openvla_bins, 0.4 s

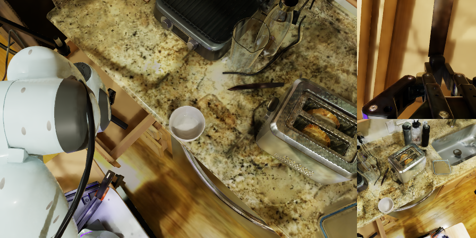R -251 -19 1158, -1 27 96, 53 -81 23, 21. Camera 1018, 0 -28 -96

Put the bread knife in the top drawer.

128 135 152 128 128 128 1
